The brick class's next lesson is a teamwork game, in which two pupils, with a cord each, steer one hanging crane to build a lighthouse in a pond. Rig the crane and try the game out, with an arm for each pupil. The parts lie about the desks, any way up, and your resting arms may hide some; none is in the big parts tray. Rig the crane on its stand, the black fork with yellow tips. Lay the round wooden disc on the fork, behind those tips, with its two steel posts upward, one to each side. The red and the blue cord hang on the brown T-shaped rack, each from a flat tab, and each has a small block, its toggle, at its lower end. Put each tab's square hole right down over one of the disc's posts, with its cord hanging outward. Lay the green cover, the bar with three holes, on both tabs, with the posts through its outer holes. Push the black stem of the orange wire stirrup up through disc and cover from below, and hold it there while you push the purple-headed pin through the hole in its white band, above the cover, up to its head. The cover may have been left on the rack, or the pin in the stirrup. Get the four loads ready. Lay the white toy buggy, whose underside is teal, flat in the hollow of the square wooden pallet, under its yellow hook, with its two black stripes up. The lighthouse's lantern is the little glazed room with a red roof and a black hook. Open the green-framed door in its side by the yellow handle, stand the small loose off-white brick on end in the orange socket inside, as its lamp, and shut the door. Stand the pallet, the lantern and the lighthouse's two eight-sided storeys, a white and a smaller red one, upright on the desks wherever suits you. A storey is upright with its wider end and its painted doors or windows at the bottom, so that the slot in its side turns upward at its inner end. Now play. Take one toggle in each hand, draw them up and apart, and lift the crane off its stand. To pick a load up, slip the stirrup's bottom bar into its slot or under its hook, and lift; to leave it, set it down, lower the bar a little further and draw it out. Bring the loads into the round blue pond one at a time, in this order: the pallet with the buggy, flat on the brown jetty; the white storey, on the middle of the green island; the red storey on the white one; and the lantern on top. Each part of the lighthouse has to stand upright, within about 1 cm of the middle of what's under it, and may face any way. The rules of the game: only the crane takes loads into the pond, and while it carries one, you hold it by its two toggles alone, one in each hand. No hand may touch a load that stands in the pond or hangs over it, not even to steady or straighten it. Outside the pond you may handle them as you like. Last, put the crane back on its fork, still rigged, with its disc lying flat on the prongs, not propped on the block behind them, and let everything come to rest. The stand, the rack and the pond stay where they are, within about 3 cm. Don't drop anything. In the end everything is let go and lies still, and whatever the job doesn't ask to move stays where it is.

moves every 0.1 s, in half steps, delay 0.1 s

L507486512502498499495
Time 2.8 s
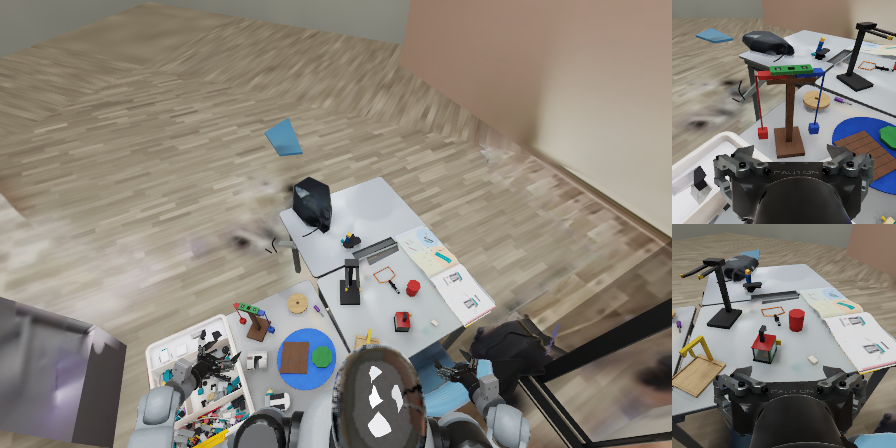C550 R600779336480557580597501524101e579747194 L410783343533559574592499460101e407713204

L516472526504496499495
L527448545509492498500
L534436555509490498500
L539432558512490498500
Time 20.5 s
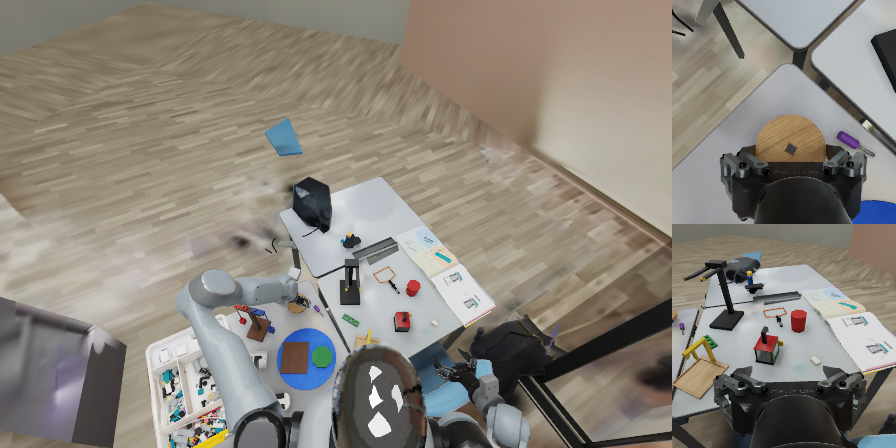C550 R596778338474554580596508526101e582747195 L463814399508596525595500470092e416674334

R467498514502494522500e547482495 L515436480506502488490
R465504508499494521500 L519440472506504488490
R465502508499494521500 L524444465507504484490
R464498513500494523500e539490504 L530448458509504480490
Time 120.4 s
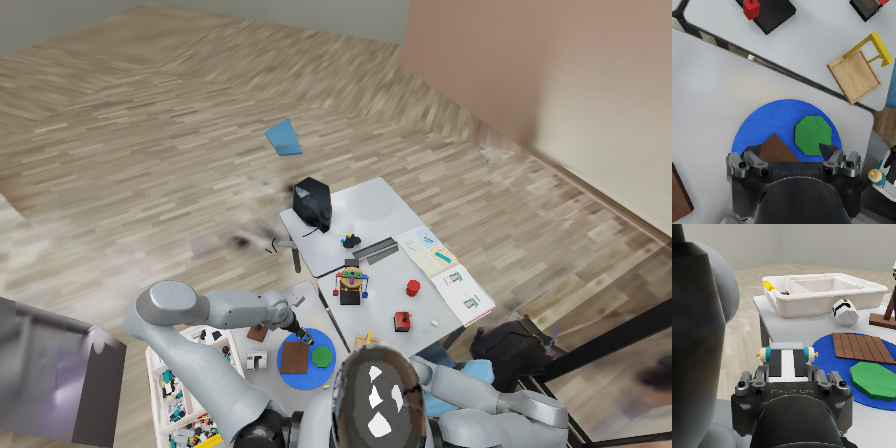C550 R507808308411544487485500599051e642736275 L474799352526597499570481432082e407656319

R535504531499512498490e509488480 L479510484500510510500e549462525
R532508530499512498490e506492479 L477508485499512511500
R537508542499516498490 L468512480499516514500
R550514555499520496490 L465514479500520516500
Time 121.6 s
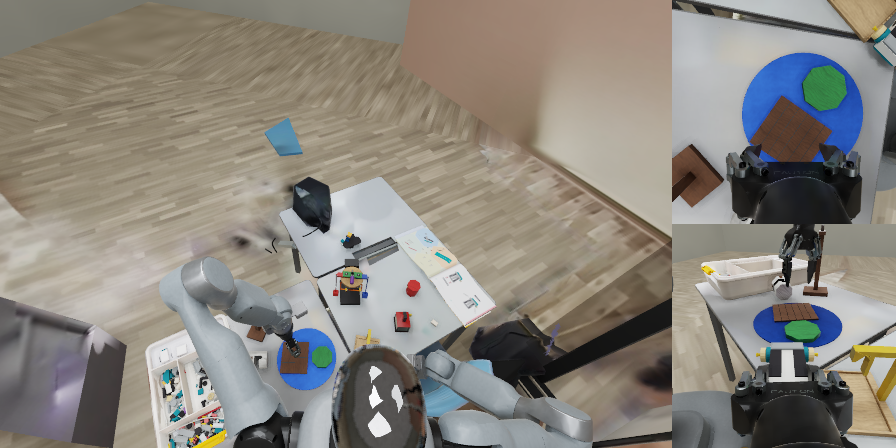C550 R526812330413549511512500599051e647728269 L462803345506600495556492418082e426646328

R514504514499506498490e500504487
R510504510500506500490
R508504509 Le517494505
R509504508500504500490 Le519492505
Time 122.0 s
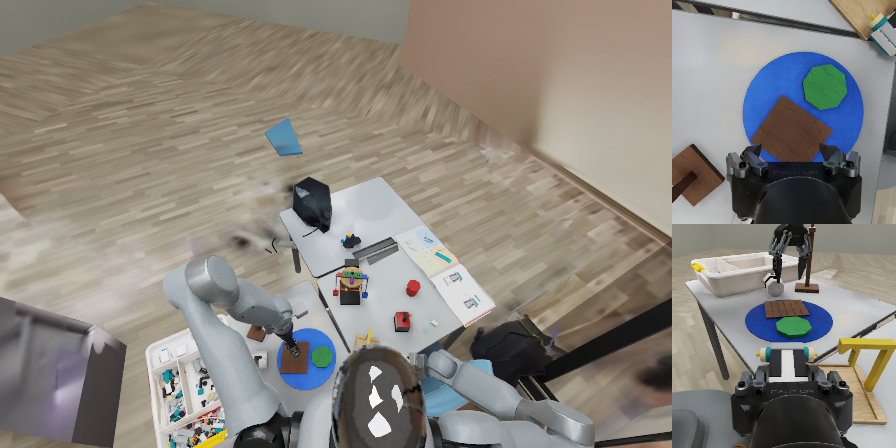C550 R529813332414550514516500599051e647728268 L462803345507600495557492418082e429645329

R509502511
R508502509499504498490
R506502508
R504500505
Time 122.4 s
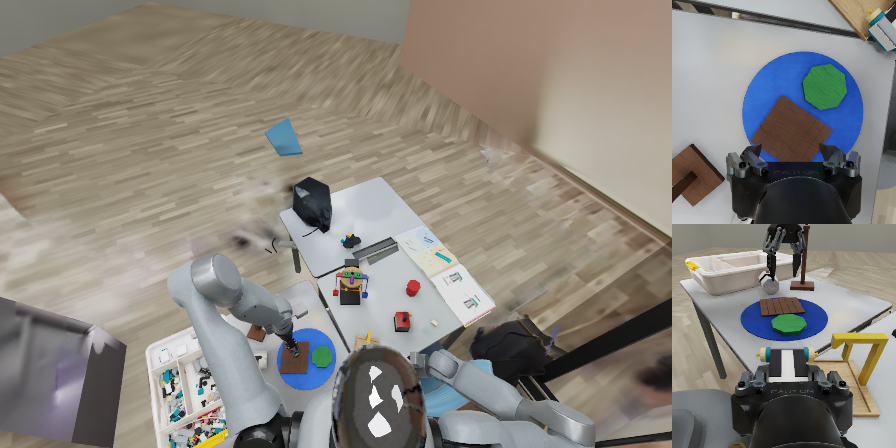C550 R530813334415551516518500598051e647728268 L462803345506600495556492418082e430644329

hold
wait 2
R504498520
R509498539
R510498554
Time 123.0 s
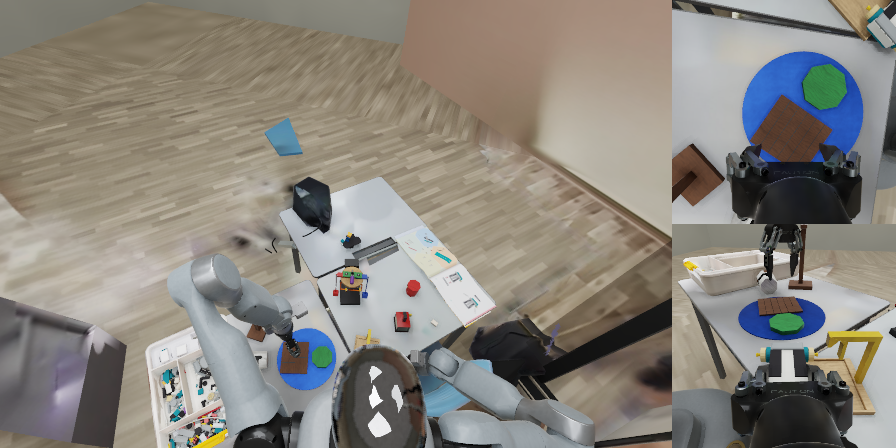C550 R531813339415550515518500598051e647729270 L462803345506600495556492418082e430644329

R509500549500500497490
R505502532
R504502527
R505504525
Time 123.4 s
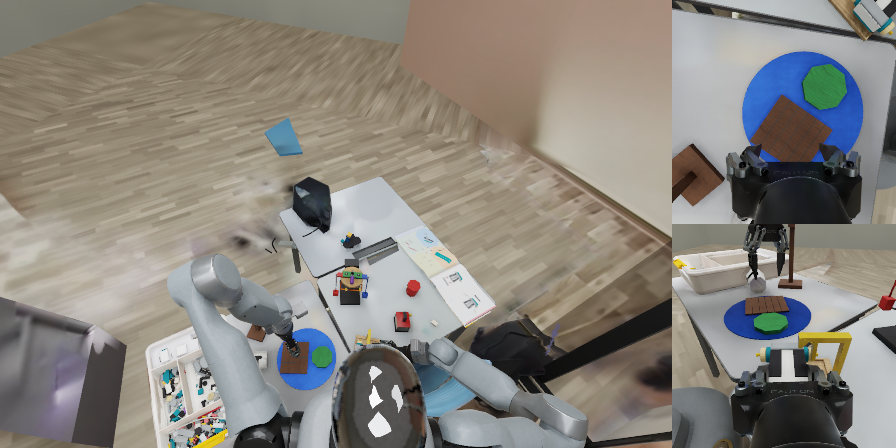C550 R533814345416552515518500598051e645731272 L462803345506600495556492418082e430644329

R504502527
R504502520
R500506510
R498510504
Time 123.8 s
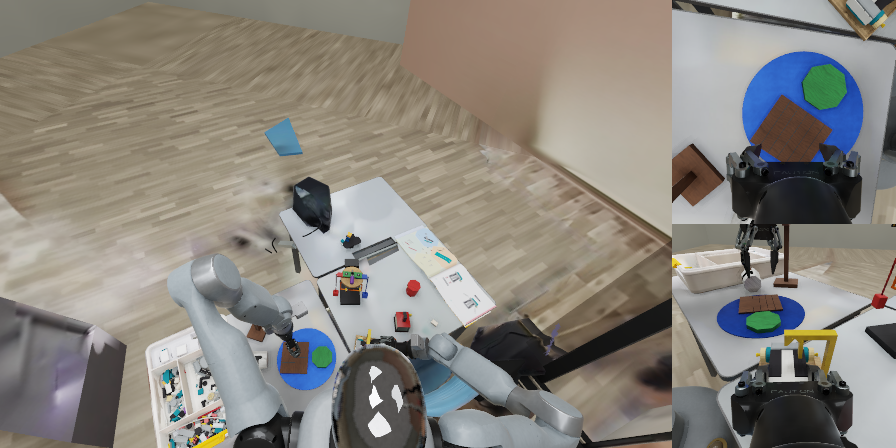C550 R534815349416552516518500598051e644732274 L462803345506600495556492418082e430644329

R498512501
R499512498
R497512497e493512495
R497512497e492514493
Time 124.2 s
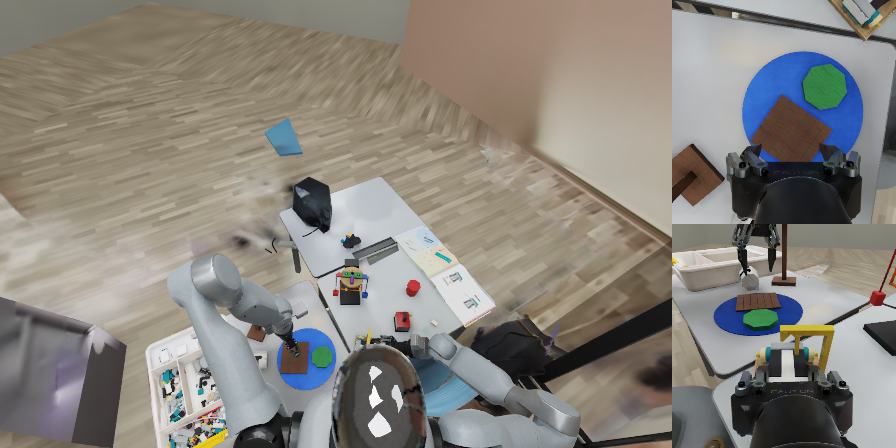C550 R534816349416551516518500598051e643733274 L462803345506600495556492418082e430644329

R497510497
R500506497
R497502497
R497502497
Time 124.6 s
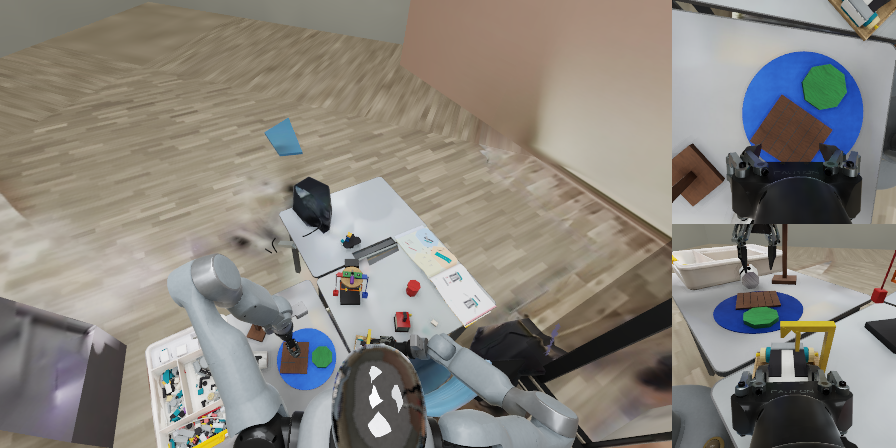C550 R533818349416551516518500598051e643735274 L462803345506600495556492418082e430644329

R497502497
R497502497
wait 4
R499500498500500500523
R499500498500500500523
R500500500500500500520
R500498500500500500507
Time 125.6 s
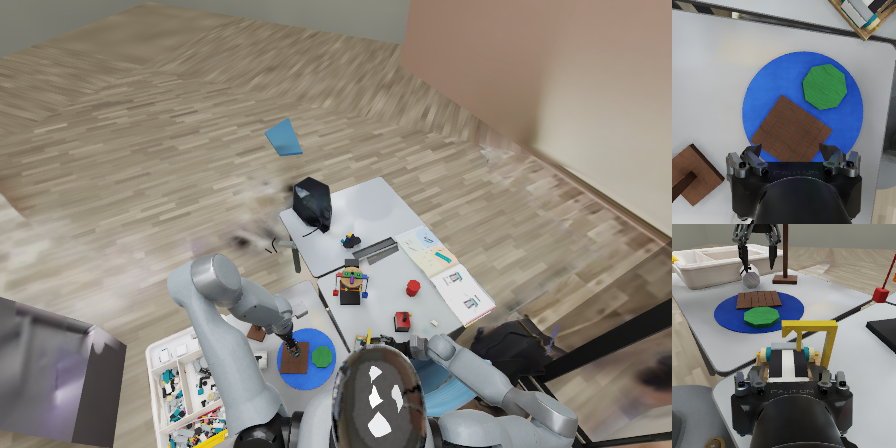C550 R533818349416551516518500598072e643735274 L462803345506600495556492418082e430644329

hold
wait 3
R519488498 L490502498500506503500
R539478494 L481502495499514508500
R556470493 L472502491499518511500
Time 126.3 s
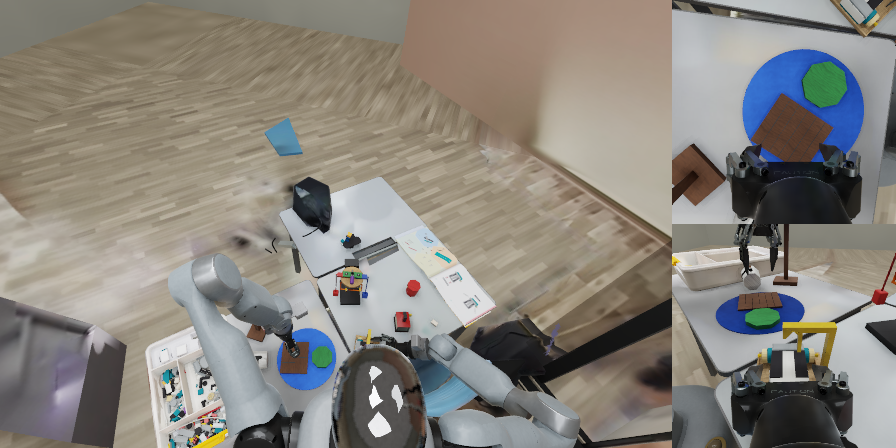C550 R537815349416551516518500598073e645732272 L460803345504600495553493415082e432643330

R558464492500502500500 L468502490499520514500
R552468494 L471502490497516513500e540492511
R552466497501504502500 L474502493497516513500e541492513
R554462500501506504500 L468502492499520514500
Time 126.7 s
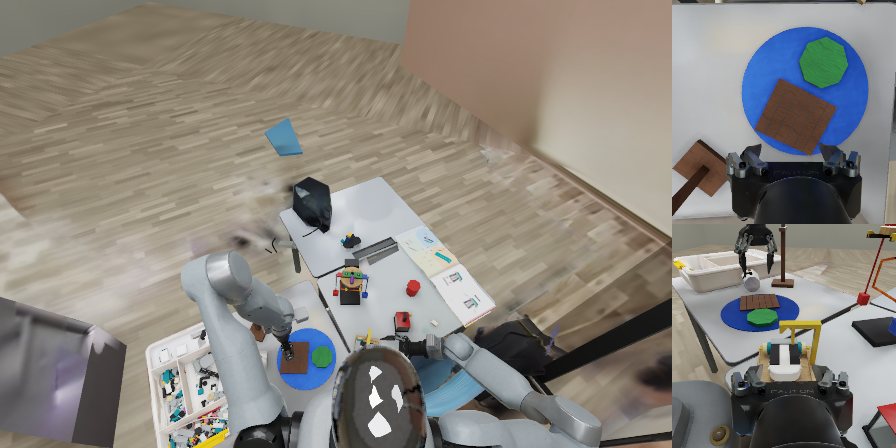C550 R550807348415550518521500598073e650721267 L454803343492600494540497408082e439642332

R554466500500506503500 L470502491499518514500
R554466500501506502500 L470504488499518514500
R557462500503508503500 L468504490497520515500
R555466501501506504500e511462476 L470502488496518514500
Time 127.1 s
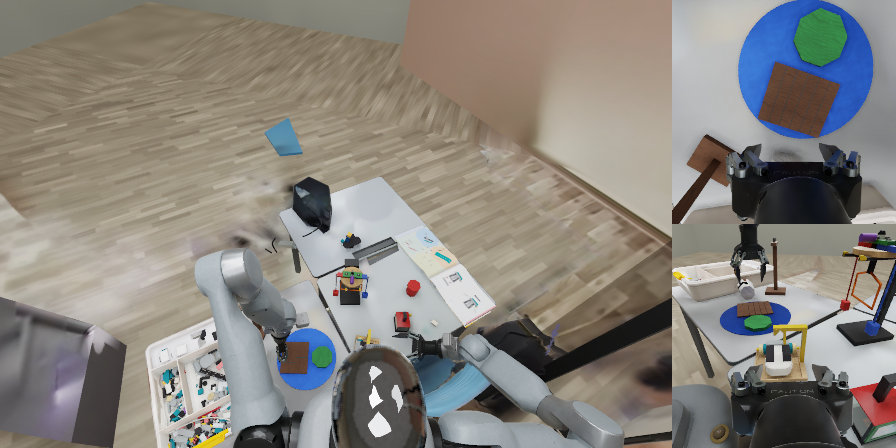C550 R561799348415548523525499597073e653712263 L447803342481598494527499404082e445642334

R554468500500506503500e508466478 L471502490497518513500e511506507
R559466503501508504500 L469504487497518513500e506508508
R558468502501506502500 L474504487499516511500
R552472501501506502500 L478502492499512511500
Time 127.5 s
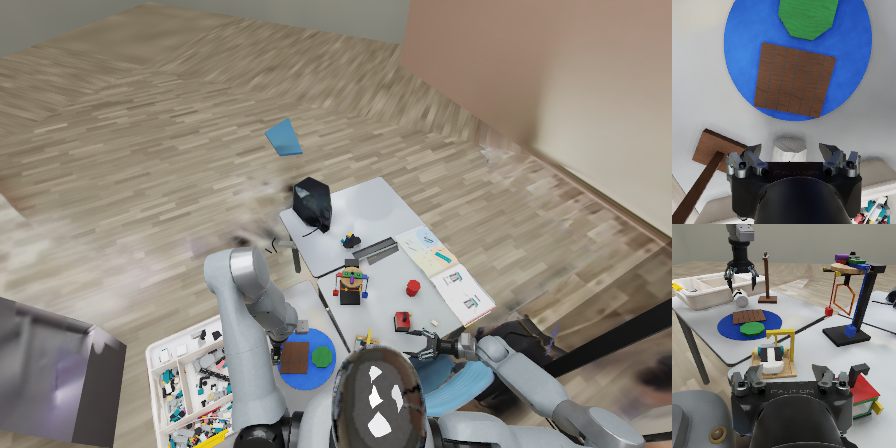C550 R571792348415545526529499596073e655705260 L442803341474596496516500401082e448642335

R545472502501506502500 L484502493498510507500
R541480500498506501500 L487502497499508506500
R534482501 L489502496499506506500
R524488501501502502500 L493502495498504504500
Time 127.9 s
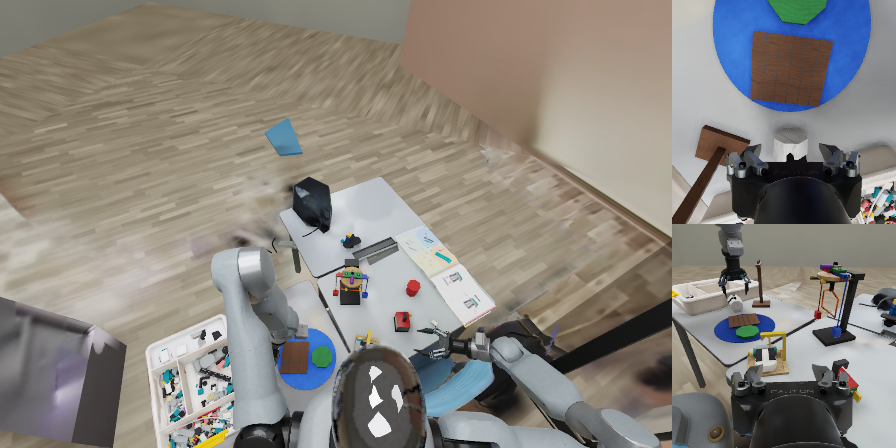C550 R579787349415544529532500595073e655698258 L440804340469595497510500401082e450643336

R520490502 L496502498e490504500
R518492500500502500500 Le487504500
R518492500
R514494501500502500500
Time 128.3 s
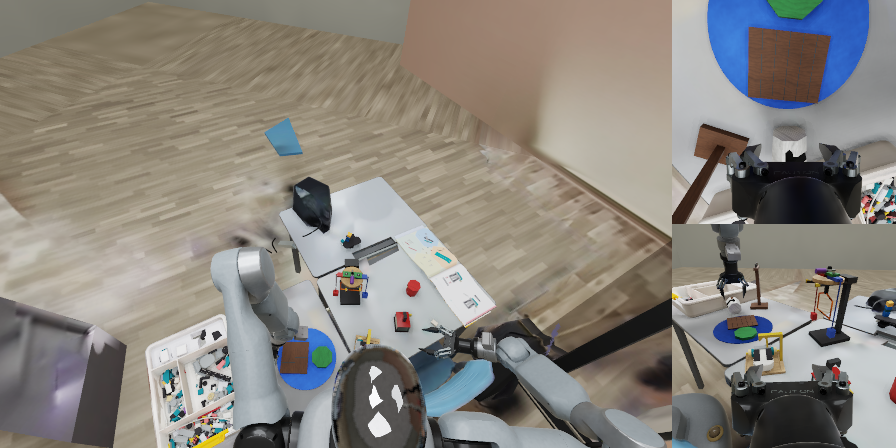C550 R582785349415543531533499594073e656696258 L439804339468595497510500400082e450643336

R513494500
R513494500
R513494500500502500500
R511494501
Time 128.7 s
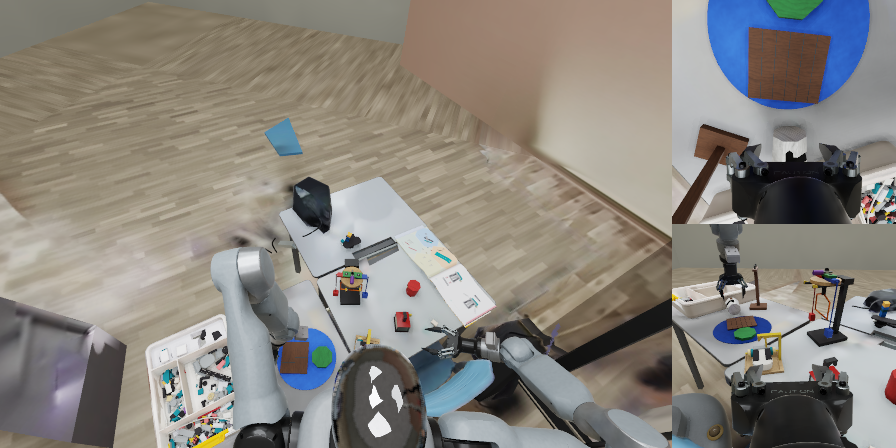C550 R584783349415543532534499594073e656694257 L439804339468595497509500400082e450643337

R507498499
hold
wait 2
L490520498500504500500
L485536497
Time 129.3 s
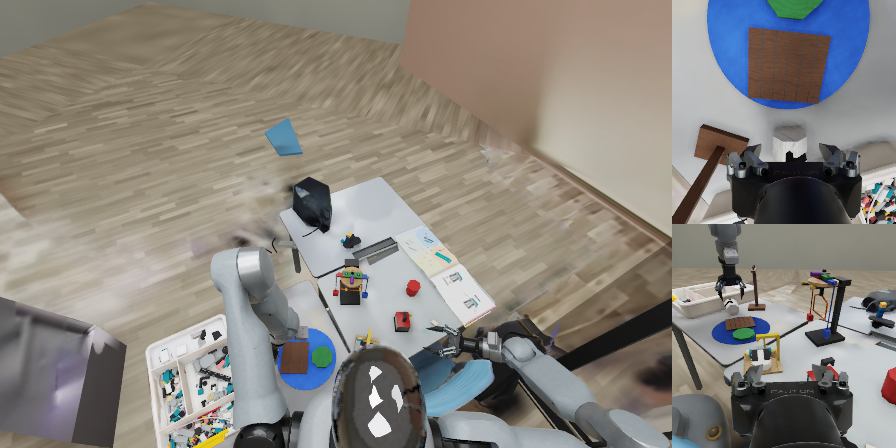C550 R585783349415543532535499594073e656693257 L438806339468595497508499400082e449646338

L486528496
L488522502502502499500
L490524503
L489522499
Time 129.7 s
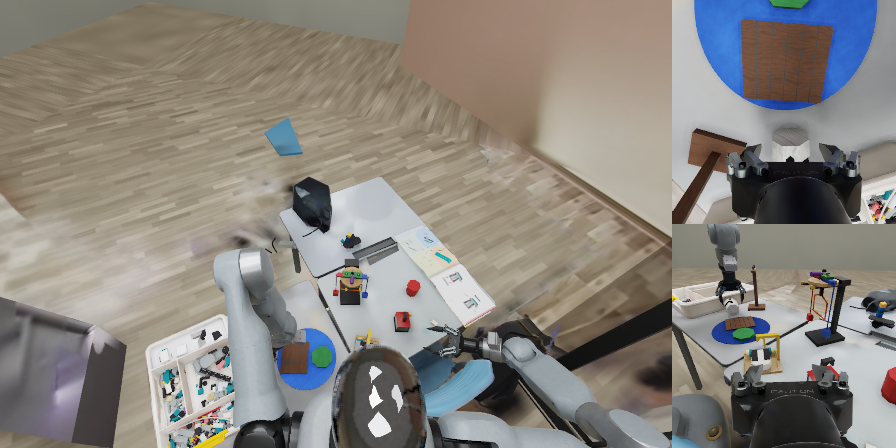C550 R585783349415543532535499594073e656693257 L436811339468595497507499400082e448650340

L493518501
L493514501
L496508501
L497508503
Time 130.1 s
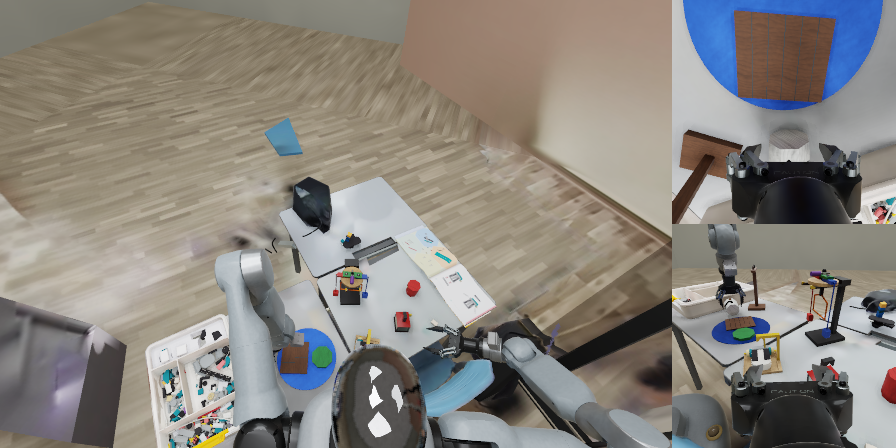C550 R585783349415543532535499594073e656693257 L435814339468595498507500400082e448654342

L496510501
L494512499
L494512502
L497508503500500500460
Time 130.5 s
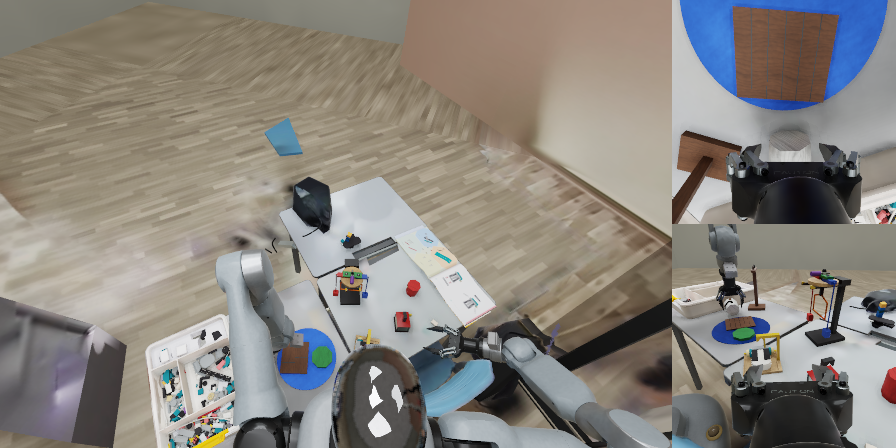C550 R585783349415543532535499594073e656693257 L434816338468595497507500400082e447655342

L498502501500500500460
L498500501500500500460
L500500500500500500460
L500500500500500500460
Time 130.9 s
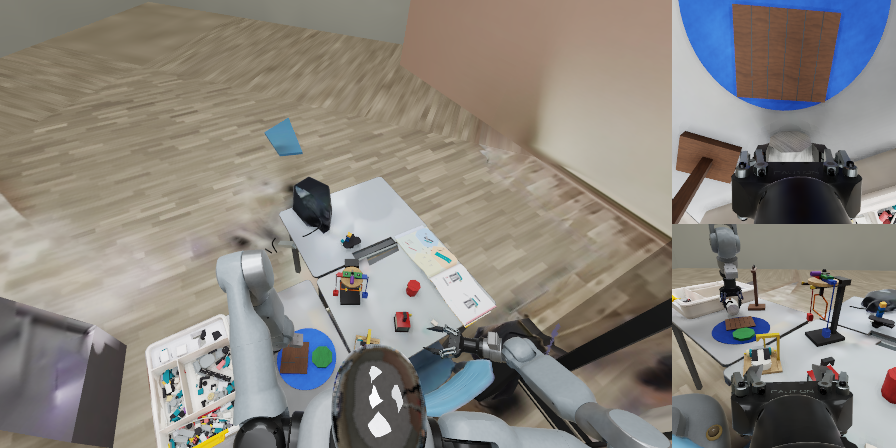C550 R585783349415543532535499594073e656693257 L434817339468595497507500400057e447655343

L500500500500500500460
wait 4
L500476500
L500450500
L506438521502512499490
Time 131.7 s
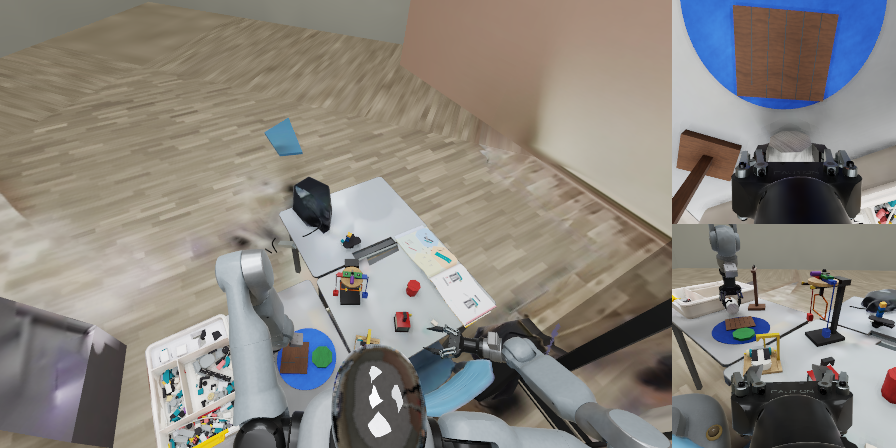C550 R585783349415543532535499594073e656693257 L434810340469595498505500400057e448650340

L516442536502524496490
L523464551503532495490e497464477
L524484555503534495490e487486487
L528492557503534495490
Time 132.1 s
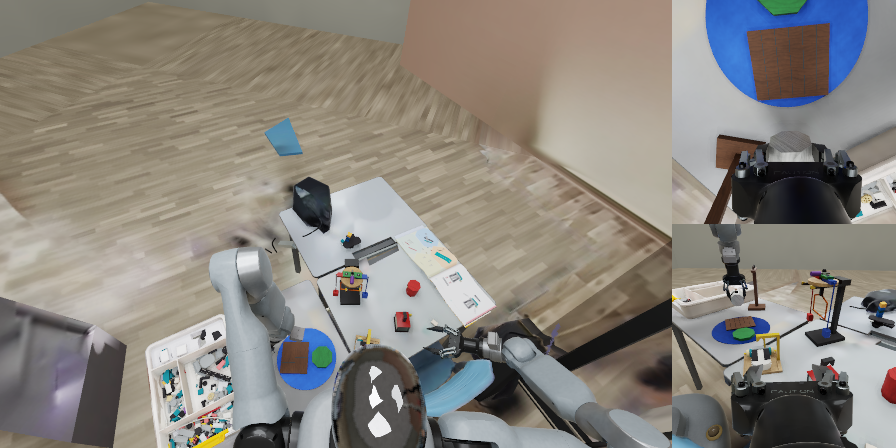C550 R585783349415543532535499594073e656693257 L438804348472596505485500401057e449643336

L529492564505536493490
L529492564505536493490e479498494
L525492562506534495490e465502492
L530492566505534493490
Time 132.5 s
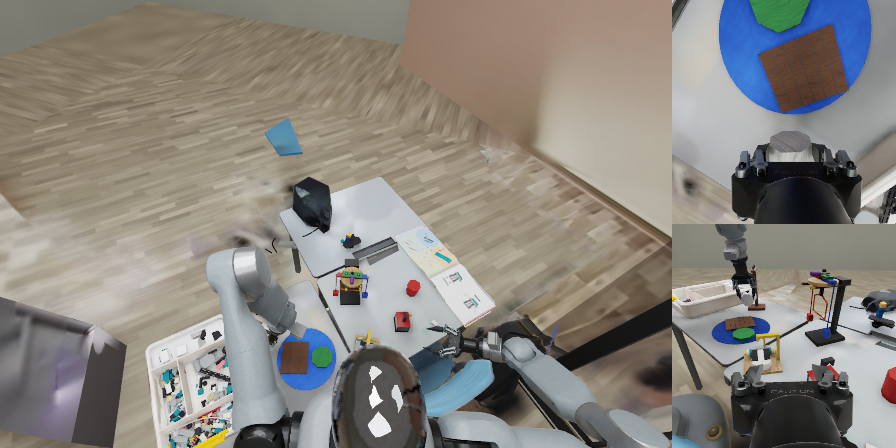C550 R585783349415543532535499594073e656693257 L444804360479597514459505409057e447642335

L533492563504536492490
L534490568505532491490e471502493
L536490566504528486490e454508491
L529492546504516489490
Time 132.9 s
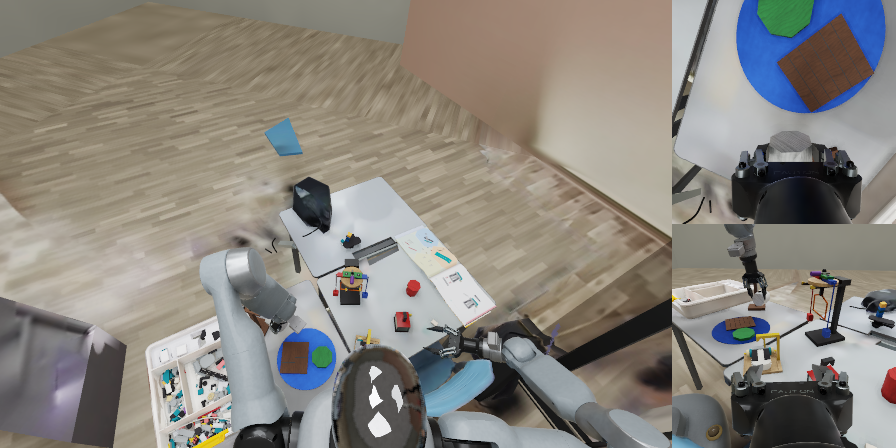C550 R585783349415543532535499594073e656693257 L452802372491598520438510422057e444643334

L531490542503512487490
L549490545500514477490
L542488548502510480490e461512493
L546488540501502476490e454518494
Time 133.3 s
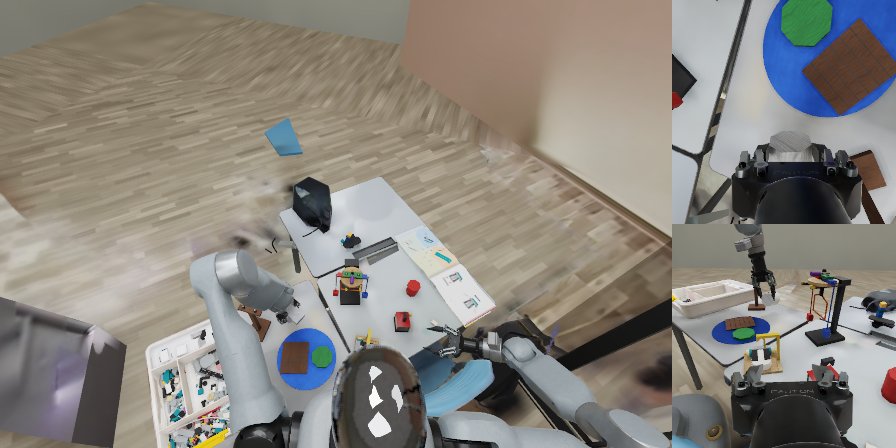C550 R585783349415543532535499594073e656693257 L461801381507598520434519428057e437645333

L562486535498498468490
L540488530501498479490
L539488525498494478490
L555488520493490469490
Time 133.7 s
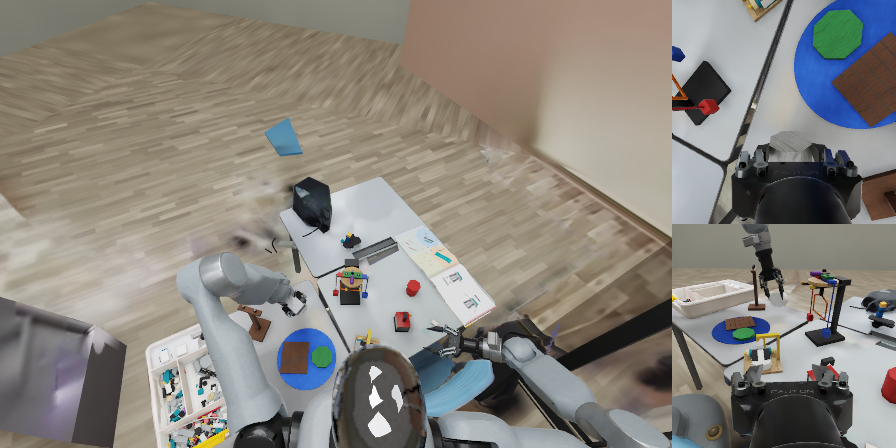C550 R585783349415543532535499594073e656693257 L470799384523596517439528426057e431648333

L559486525492486468490
L555486523490484469490
L551488518489482470490e463538499
L547488516487482472490e466540499
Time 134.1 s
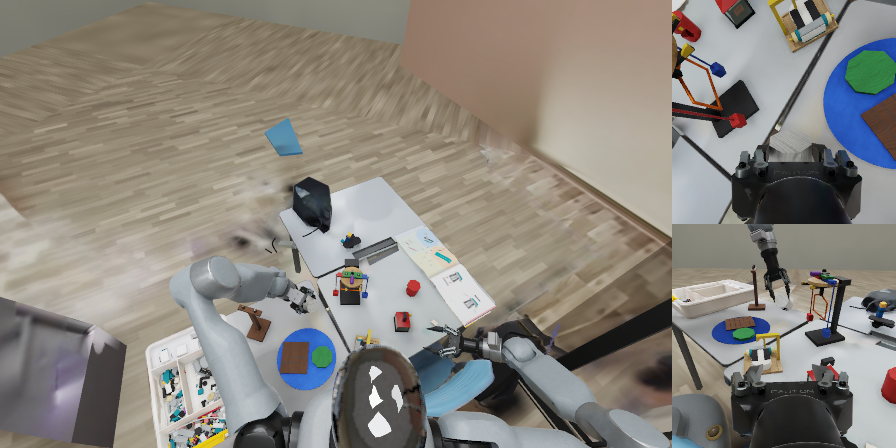C550 R585783349415543532535499594073e656693257 L482797387542590514456534417057e425655333

L546488512486480473490
L544490513484480474490
L540492508483480475490
L536492507482478478490
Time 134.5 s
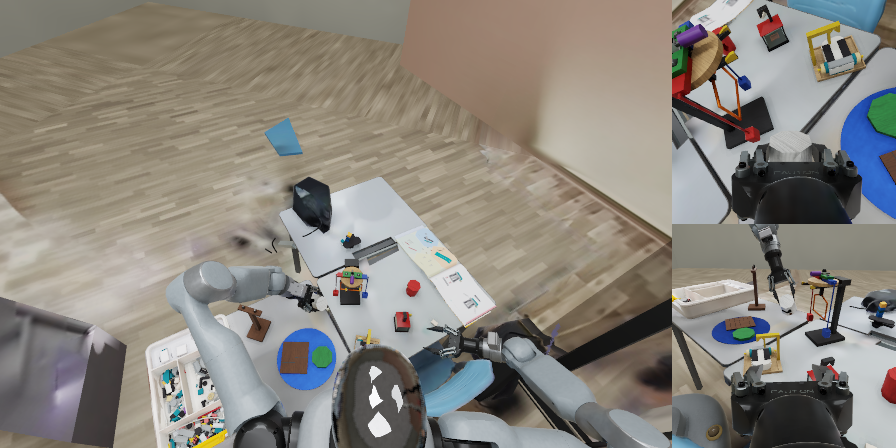C550 R585783349415543532535499594073e656693257 L491796388557582510475529407057e421662334

L534492504481478480490
L534494501478480479490
L536496499478480479490
L541496500480482478490
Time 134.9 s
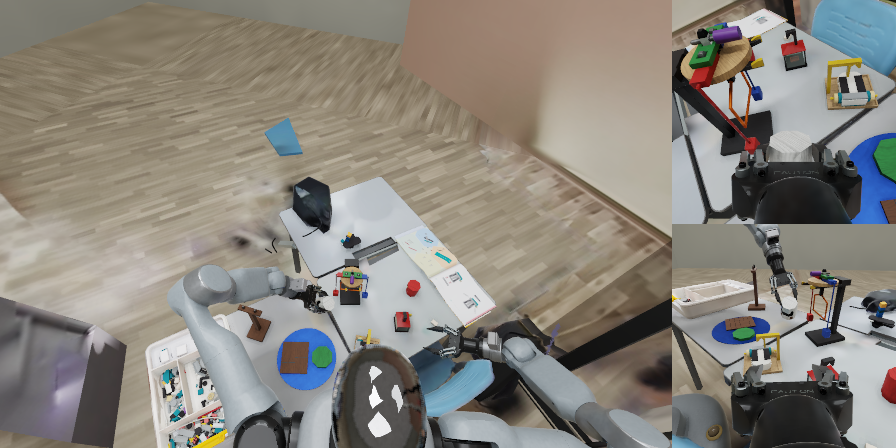C550 R585783349415543532535499594073e656693257 L499795388567574507494515401057e419669335

L550498495480484475490
L557498495480486472490
L565502491484494474490
L569504490491498476490
